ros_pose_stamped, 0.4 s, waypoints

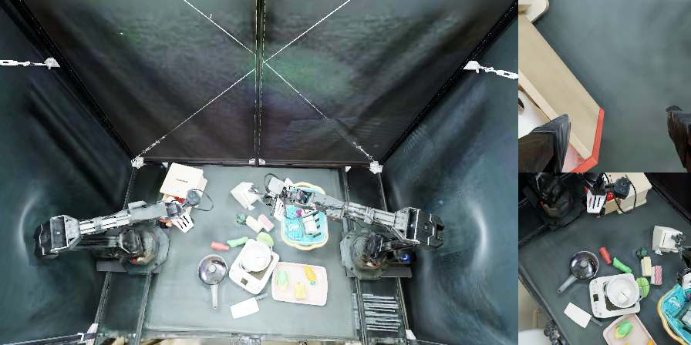R 147 -23 263, 25 76 -59, -95 32 1, 0. L 113 282 122, 21 -17 -96, -75 -66 -4, 49. Camera -223 -1 1229, 45 -1 -89, 2 -100 2
right_pose: {position: {x: 0.1471, y: -0.0235, z: 0.2628}, orientation: {x: -0.520, y: 0.726, z: 0.266, w: 0.363}}
right_gripper: {position: 0.0000}
left_pose: {position: {x: 0.1127, y: 0.2818, z: 0.1220}, orientation: {x: 0.903, y: -0.408, z: 0.132, w: 0.037}}
left_gripper: {position: 0.0492}

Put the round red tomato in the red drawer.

right_pose: {position: {x: 0.1471, y: -0.0235, z: 0.2627}, orientation: {x: -0.520, y: 0.726, z: 0.266, w: 0.363}}
right_gripper: {position: 0.0005}
left_pose: {position: {x: 0.0614, y: 0.2059, z: 0.1075}, orientation: {x: 0.782, y: -0.611, z: 0.106, w: 0.063}}
left_gripper: {position: 0.0433}
